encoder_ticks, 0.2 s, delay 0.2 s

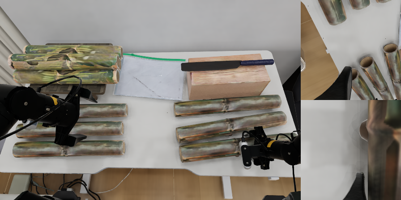R joints -19 125 -19 -35 -33 -85, 237 -316 55, 35 18 -92, 92 11 37, 69. L joints -17 62 -49 -9 60 -85, 223 214 334, 26 -26 -93, 91 -25 33, 92. Camera 0 1 855, 47 7 -88, 3 -100 -6
1837,3472,1827,1655,1669,1078,69,1857,2759,1493,1945,2725,1085,92

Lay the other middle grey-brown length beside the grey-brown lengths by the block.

1838,3473,1827,1661,1661,1077,45,1857,2759,1493,1945,2725,1085,92
